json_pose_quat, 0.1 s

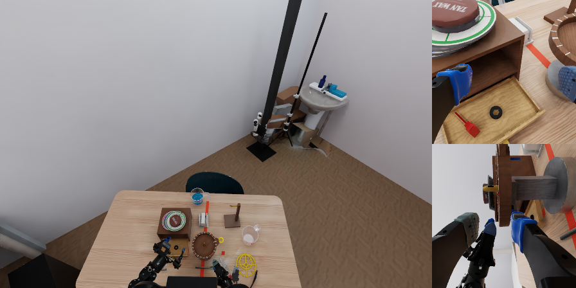R 186 -67 122, 85 53 -7, -6 -4 -100, 35. L 266 138 135, 82 -46 -33, -50 -87 -3, 89. Camera -54 -70 1204, 71 1 -71, 2 -100 1
{"right": {"position": [0.186, -0.067, 0.122], "rotation": [0.594, -0.641, 0.355, -0.331], "gripper": 0.035}, "left": {"position": [0.266, 0.138, 0.135], "rotation": [0.136, 0.784, -0.220, 0.564], "gripper": 0.089}}

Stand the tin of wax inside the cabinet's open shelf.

{"right": {"position": [0.184, -0.068, 0.123], "rotation": [0.595, -0.640, 0.355, -0.332], "gripper": 0.036}, "left": {"position": [0.275, 0.139, 0.145], "rotation": [0.102, 0.800, -0.156, 0.571], "gripper": 0.090}}
